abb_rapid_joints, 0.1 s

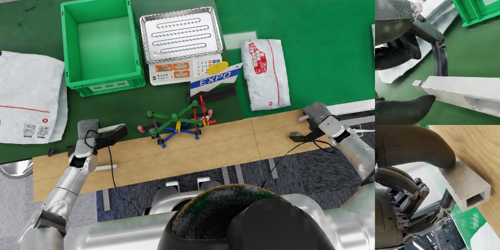R joints -26 -58 58 -59 62 -9 -5, 343 -549 14, 12 -49 -86, 97 23 1, 14, tips 63 144 97, 66 139 130, 26 100 80, 23 99 84, 8 124 87. L joints -17 30 -37 -74 -46 -8 24, 394 358 30, 15 13 -98, -98 -13 -17, 14, tips 37 -137 103, 22 -133 143, -11 -109 87, -17 -111 85, -26 -133 88. Camera 155 10 1008, 22 -3 -98, -13 -99 0
T_ROB_R: MoveAbsJ [-25.8,-58.3,58.4,-58.7,61.7,-9.2,-4.6], vmax, fine, tool0;
T_ROB_R: g_MoveTo 13.6;
T_ROB_R: Set_thumb [62.9,143.6,97.0];
T_ROB_R: Set_index [65.9,138.9,130.2];
T_ROB_R: Set_middle [26.1,100.4,80.5];
T_ROB_R: Set_ring [22.5,98.8,84.0];
T_ROB_R: Set_little [8.4,124.1,87.4];
T_ROB_L: MoveAbsJ [-17.5,30.2,-37.3,-74.0,-46.4,-7.8,24.0], vmax, fine, tool0;
T_ROB_L: g_MoveTo 13.6;
T_ROB_L: Set_thumb [37.1,-137.1,102.8];
T_ROB_L: Set_index [21.8,-132.6,143.4];
T_ROB_L: Set_middle [-11.1,-108.8,86.7];
T_ROB_L: Set_ring [-17.2,-111.3,84.9];
T_ROB_L: Set_little [-26.2,-132.7,88.1];

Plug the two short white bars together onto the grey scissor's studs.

T_ROB_R: MoveAbsJ [-25.5,-60.5,58.1,-62.0,60.7,-7.6,-4.3], vmax, fine, tool0;
T_ROB_R: g_MoveTo 0.0;
T_ROB_R: Set_ring [22.5,98.8,83.9];
T_ROB_L: MoveAbsJ [-15.9,30.6,-35.2,-77.2,-46.9,-10.1,24.4], vmax, fine, tool0;
T_ROB_L: g_MoveTo 0.0;
T_ROB_L: Set_thumb [37.2,-137.1,103.0];
T_ROB_L: Set_middle [-11.1,-108.8,86.6];
